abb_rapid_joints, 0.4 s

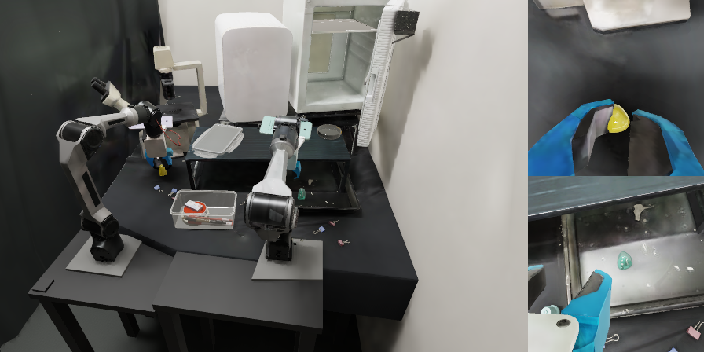R joints -6 37 -42 1 65 137, 199 -292 148, 57 -10 -82, -17 -99 1, 49. L joints -22 95 -72 21 57 91, 382 201 34, 42 9 -90, 23 -97 1, 18. Camera -714 -240 786, 81 2 -58, 3 -100 1
T_ROB_R: MoveAbsJ [-6.4,36.9,-42.5,0.6,64.7,137.0], vmax, fine, tool0;
T_ROB_R: g_MoveTo 49.1;
T_ROB_L: MoveAbsJ [-22.1,95.2,-72.2,21.1,56.7,91.5], vmax, fine, tool0;
T_ROB_L: g_MoveTo 18.3;

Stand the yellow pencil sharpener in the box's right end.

T_ROB_R: g_MoveTo 50.3;
T_ROB_L: MoveAbsJ [-22.4,92.7,-80.2,18.1,65.7,96.1], vmax, fine, tool0;
T_ROB_L: g_MoveTo 5.4;
